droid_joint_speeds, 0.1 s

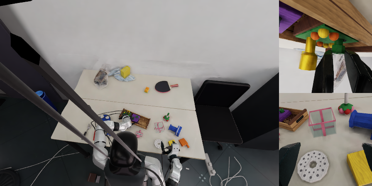R joints 38 -22 -38 -35 45 21 34, 182 -262 86, 93 21 -31, 16 -97 -17, 83. L joints -89 30 -104 9 48 35 -65, 393 86 45, 71 30 -63, -46 88 -10, 17. Camera -119 -57 1012, 62 3 -79, 8 -100 3

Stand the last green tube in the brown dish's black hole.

[0.00, 0.00, 0.00, 0.00, 0.00, 0.00, 0.00, 0.00, 0.02, -0.02, -0.01, 0.02, 0.01, 0.01, 0.01, 0.88]
